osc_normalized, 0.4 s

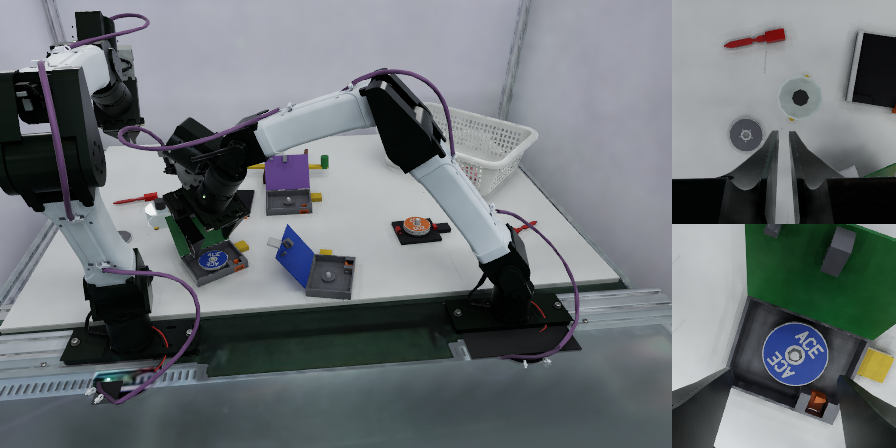R 193 206 64, 39 44 -81, 71 -70 -3, 75. L 337 347 217, 76 8 -64, 10 -99 0, 12. Camera -575 52 607, 82 -9 -56, -11 -99 0

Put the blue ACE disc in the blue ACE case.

[-0.002, 0.001, -0.009, -0.007, -0.004, -0.002, -0.66, 0.000, 0.000, 0.002, 0.000, 0.000, 0.000, 0.74]
